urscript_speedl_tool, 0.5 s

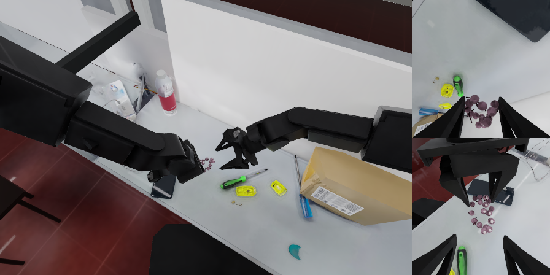R 48 502 215, -76 63 -15, -19 1 98, 58. L -31 532 196, 27 95 13, -40 -1 92, 42. Base. Camera 655, 1 87 49, 100 -1 0

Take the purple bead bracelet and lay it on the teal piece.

speedl(in_tool([0.000, 0.005, 0.001, -0.02, 0.00, 0.01]), a=5) # right
rq_move(106) # right
speedl(in_tool([-0.004, -0.001, -0.002, 0.00, -0.01, 0.00]), a=5) # left
rq_move(255) # left
set_base([0.000, 0.000, 0.000])
